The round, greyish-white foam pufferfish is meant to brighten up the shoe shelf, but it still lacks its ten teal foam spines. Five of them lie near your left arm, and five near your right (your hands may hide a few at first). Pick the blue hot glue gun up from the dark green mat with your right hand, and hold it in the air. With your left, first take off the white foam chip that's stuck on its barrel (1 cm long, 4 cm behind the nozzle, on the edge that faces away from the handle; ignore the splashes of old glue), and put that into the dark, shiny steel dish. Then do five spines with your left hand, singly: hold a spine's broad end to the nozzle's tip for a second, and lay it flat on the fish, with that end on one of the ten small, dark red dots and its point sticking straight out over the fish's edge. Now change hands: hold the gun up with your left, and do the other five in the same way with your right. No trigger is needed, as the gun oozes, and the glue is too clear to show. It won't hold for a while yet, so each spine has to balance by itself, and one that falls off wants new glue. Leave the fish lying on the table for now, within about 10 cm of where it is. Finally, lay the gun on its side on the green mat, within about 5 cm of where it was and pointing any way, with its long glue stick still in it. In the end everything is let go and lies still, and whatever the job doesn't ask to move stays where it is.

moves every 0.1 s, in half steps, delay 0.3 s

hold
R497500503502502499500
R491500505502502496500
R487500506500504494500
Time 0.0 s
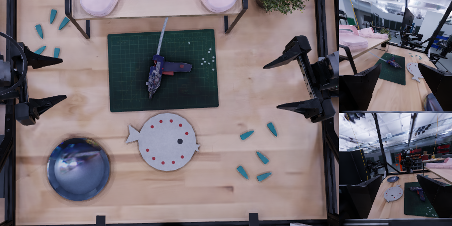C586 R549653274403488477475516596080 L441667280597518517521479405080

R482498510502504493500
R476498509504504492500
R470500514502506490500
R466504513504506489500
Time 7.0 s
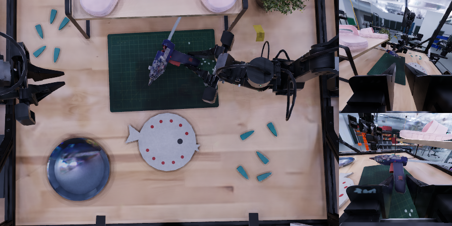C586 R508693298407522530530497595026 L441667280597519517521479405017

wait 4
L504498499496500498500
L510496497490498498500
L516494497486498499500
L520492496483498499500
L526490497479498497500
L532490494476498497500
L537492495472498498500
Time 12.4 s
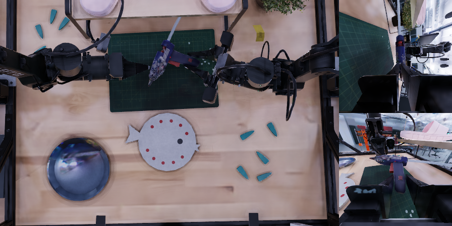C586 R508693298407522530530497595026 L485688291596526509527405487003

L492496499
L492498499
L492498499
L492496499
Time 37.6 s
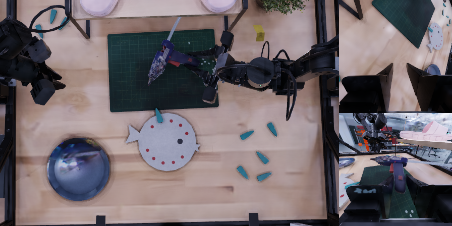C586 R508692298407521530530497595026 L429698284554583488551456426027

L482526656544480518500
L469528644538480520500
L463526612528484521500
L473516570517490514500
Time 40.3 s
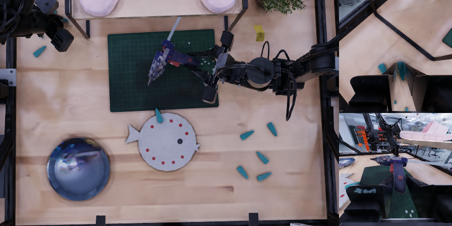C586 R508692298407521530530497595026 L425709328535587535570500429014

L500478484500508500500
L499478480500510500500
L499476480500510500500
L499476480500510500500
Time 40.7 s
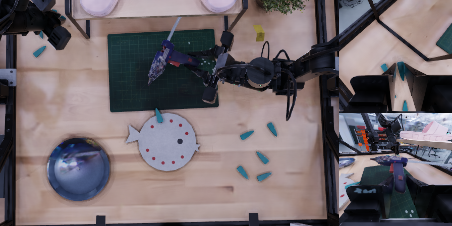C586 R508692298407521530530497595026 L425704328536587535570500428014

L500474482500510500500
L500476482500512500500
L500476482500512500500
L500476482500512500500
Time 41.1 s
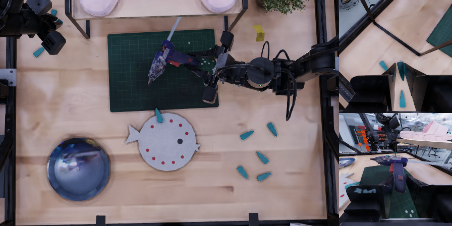C586 R508692298407521530530497595026 L424700324538587532565500424014

L500476482502510499500
L499476480502510499500
L499474480500510500500
L499474480500512500500
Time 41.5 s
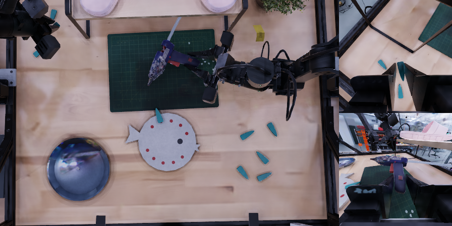C586 R508692298407521530530497595026 L424695320540587528559500419014

L499476480500512500500
L500476479500510500500
L499476480500510500500
L501486489502506499500
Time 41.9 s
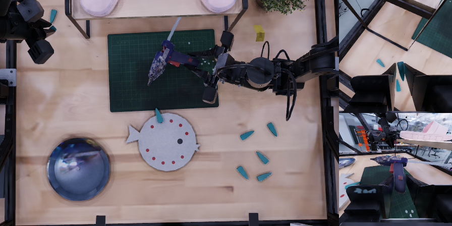C586 R508692298407521530530497595026 L424691316542587525553499415014

L500494497
hold
hold
hold
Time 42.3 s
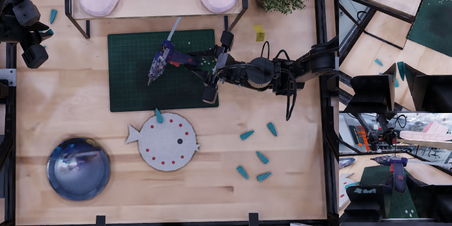C586 R508692298407522530530497595026 L424687313544587523547499412014

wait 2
L502504496497500503500
L505512488491498508500
L505528472482494515500
L505538459475492521500
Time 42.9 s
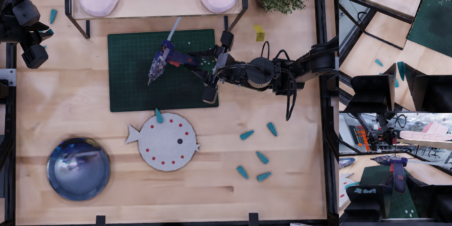C586 R508692298407522530530497595026 L424687313544587523547499412014

L502544449475490529500
L496546446477490535500
L491544445482488538500
L484538450491488539500
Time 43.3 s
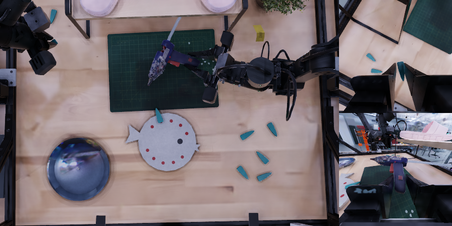C586 R508692298407522530530497595026 L425692308535593515550495414014

L484532456497490537500
L480528464501492533500
L484520474503494526500
L490510485503496516500
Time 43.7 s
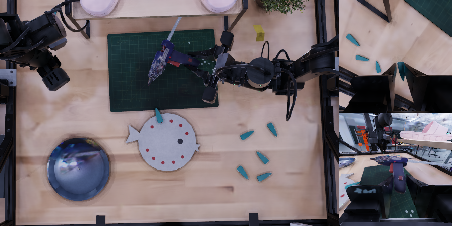C586 R508692298407521530530497595026 L422701296505600505558501419014

L496504495501498507500
hold
hold
hold
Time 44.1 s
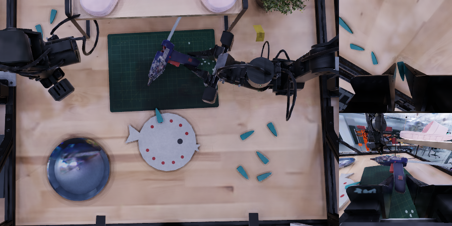C586 R508692298407521530530497595026 L419704291490599507560512421014

hold
L510496502503500497500
L536490509510498494500
L573480515519494489500
L610470512526488481500
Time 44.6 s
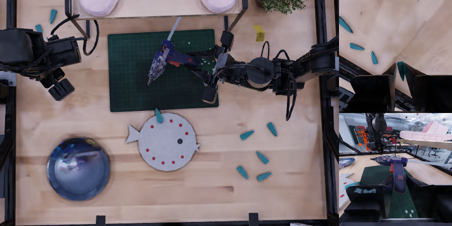C586 R508692298407521530530497595026 L420704291489599507560512421014

L637464505531486474500
L656462489530484467500
L663460470528484461500
L659462453522484458500
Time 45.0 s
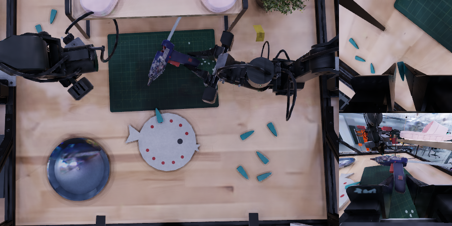C586 R508692298407521530530497595026 L436700294498598521565517426014

L644466439516484457500
L621472435512486461500
L589478441507490468500
L552488462503494482500
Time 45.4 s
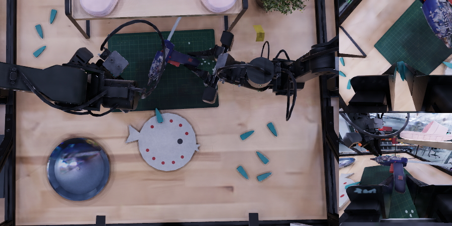C586 R508692298407521530530497595026 L468694287520590539576511436014

L521496485502498493500
L504500499
hold
hold
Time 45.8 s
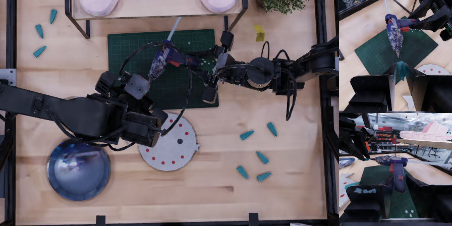C586 R508692298407522530530497595026 L483690277533583545581499441014

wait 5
L501498502
L501498504
L501498510
L501498507
L501500504
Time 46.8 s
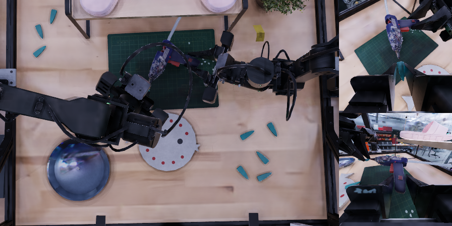C586 R508692298407522530530497595026 L484690277533583545581500441014

L504498505
L504498507
L502500506
hold
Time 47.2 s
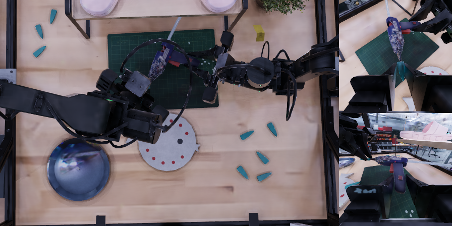C586 R508692298407522530530497595026 L484690279533583546581500442014

hold
hold
hold
hold
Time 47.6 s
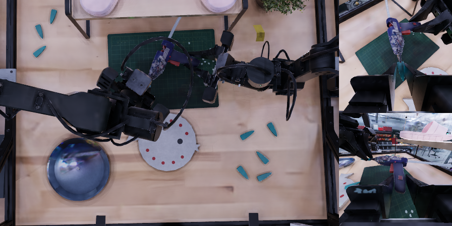C586 R508692298407521530530497595026 L484690280533583545581500441014

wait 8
L503510476498510501500
L510534413495540504500
L507564343494572508500
L492578303495590509500
L475572318498584507500
L474546376500558503500
L486520449500526503500
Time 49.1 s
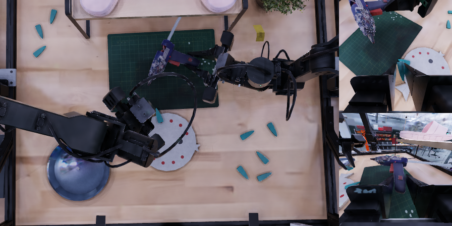C586 R508692298407521530530497595026 L485698259543585529557499418014

L495506491
hold
hold
hold
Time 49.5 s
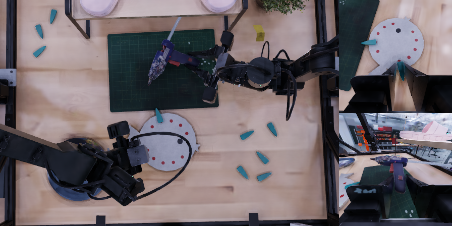C586 R508692298407521530530497595026 L481706238548587513527499404014

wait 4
L503508500500496500500
L507512499500494500500
L506508500
L504508499
L503510500
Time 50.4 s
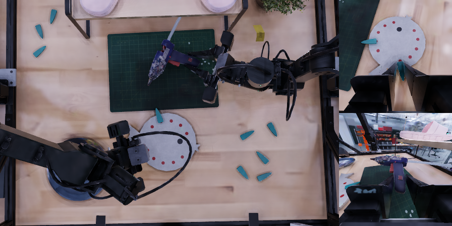C586 R508692298407521530530497595026 L481707238547587513528500404014

L503508500
L501504502500500500514
L501502502500498500509
L500502500500500500505
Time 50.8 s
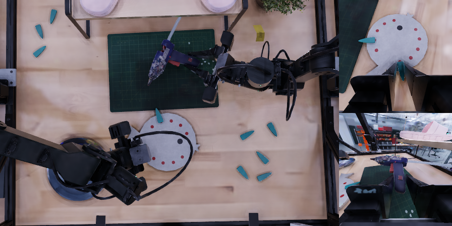C586 R508692298407521530530497595026 L482709238547587514529500404014

hold
hold
hold
L500490503
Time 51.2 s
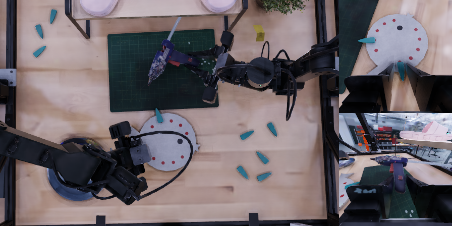C586 R508692298407521530530497595026 L482709238548587514529499404023

L498482501
L500472500500500500504
L502466499
L502470499
L502482499
L503492497
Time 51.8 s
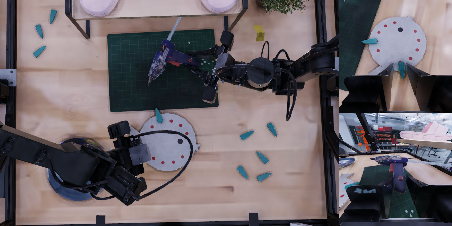C586 R508692298407521530530497595026 L482706239547587514529500404025

L502496499
L502496499
hold
L502494499
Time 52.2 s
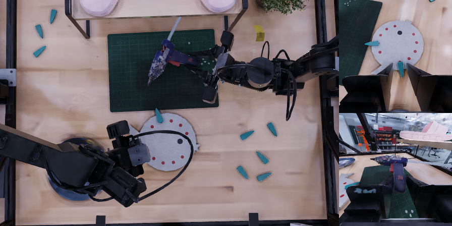C586 R508692298407521530530497595026 L482703239547587514529500404027

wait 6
L500496513502498499500
L495488546506496500500
L483478595510490502500
L468470636515486503500
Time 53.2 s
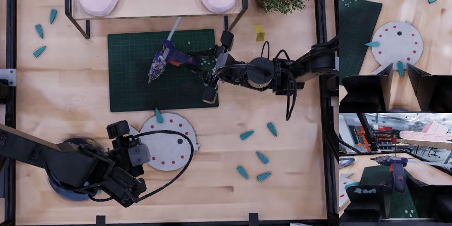C586 R508692298407521530530497595026 L482703239547587514529499404027

L444468667519484505500
L419468683521482506500
L390478686522480510500
L364488677523478515500
